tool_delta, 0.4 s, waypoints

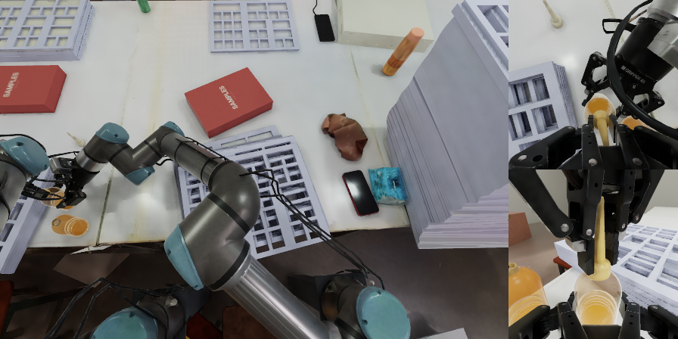R -607 749 196, -71 47 -52, -59 0 81, 60. L -609 679 194, 0 100 0, 94 0 -35, 26. Camera 804, 4 93 38, 100 -4 0

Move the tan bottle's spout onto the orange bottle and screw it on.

R500500500500500500460 L500500500500500500518
